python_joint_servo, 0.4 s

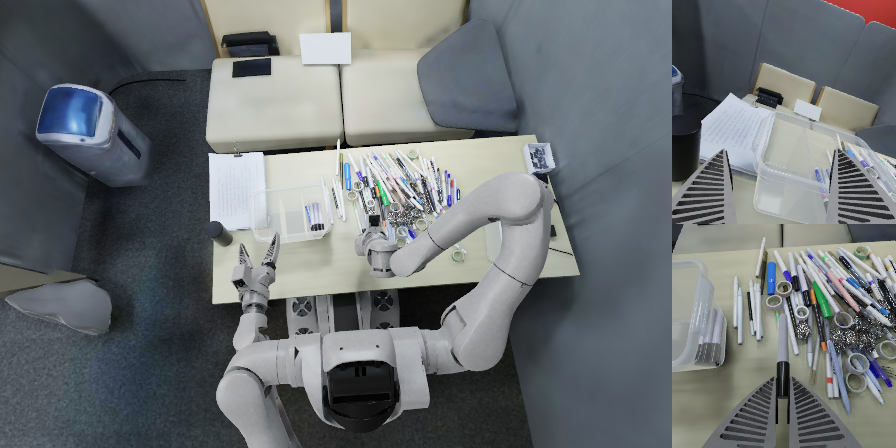R joints 59 -28 -143 -158 166 41 -52, 363 -79 158, 43 3 -90, -2 -100 -4, 13. L joints 141 -18 -10 -167 -18 31 -11, 354 272 207, 93 3 -37, 15 -94 31, 119. Camera 33 34 1272, 32 -1 -95, -6 -100 -1
right.servo_j([1.037, -0.485, -2.487, -2.765, 2.893, 0.709, -0.905])
right.gripper.move(0.013)
left.servo_j([2.455, -0.318, -0.177, -2.914, -0.311, 0.535, -0.184])
left.gripper.move(0.119)

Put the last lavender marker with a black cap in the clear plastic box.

right.servo_j([1.059, -0.527, -2.193, -2.596, 3.042, 0.431, -1.010])
right.gripper.move(0.007)
